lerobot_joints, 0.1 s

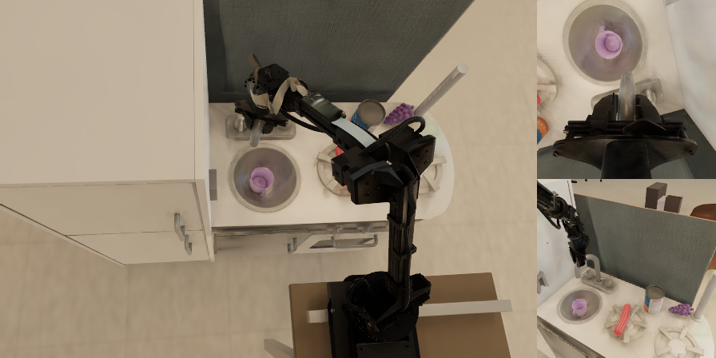R joints 26 33 2 2 56 43, 341 173 149, -2 0 -100, 31 95 -1, 20. Camera 3 250 850, 31 -12 -94, -5 -99 11
{"j1.pos": 26.3, "j2.pos": 33.3, "j3.pos": 1.7, "j4.pos": 2.1, "j5.pos": 56.4, "j6.pos": 43.1, "grip.pos": 40}

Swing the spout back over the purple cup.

{"j1.pos": 24.6, "j2.pos": 31.6, "j3.pos": 4.5, "j4.pos": 1.9, "j5.pos": 54.8, "j6.pos": 30.0, "grip.pos": 30}
